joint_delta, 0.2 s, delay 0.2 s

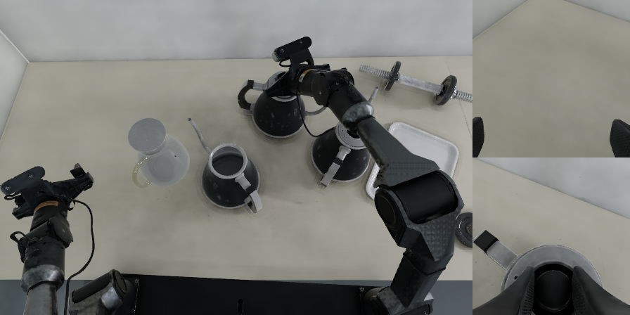R joints 21 114 -94 9 30 -12, 512 -85 199, 62 31 -72, 45 -89 1, 29. L joints 30 55 -19 -6 3 5, 238 441 180, 71 42 -57, 51 -86 0, 98. Camera 4 -2 869, 40 4 -92, 3 -100 -3

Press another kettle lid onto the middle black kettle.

R499509507506498494484 L500500500500500500501
